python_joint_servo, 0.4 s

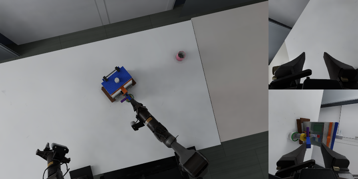R joints 37 90 -33 9 -30 -95, 362 -83 151, 81 42 -40, 36 18 92, 46. L joints 15 48 -40 -4 45 56, 232 355 217, 62 16 -76, -48 -69 -54, 60. Camera 237 -64 1499, 15 -3 -99, -22 -98 0
right.servo_j([0.640, 1.565, -0.582, 0.162, -0.515, -1.664])
right.gripper.move(0.046)
left.servo_j([0.263, 0.843, -0.695, -0.064, 0.789, 0.981])
left.gripper.move(0.060)

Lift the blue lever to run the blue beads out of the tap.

right.servo_j([0.641, 1.535, -0.658, 0.217, -0.434, -1.718])
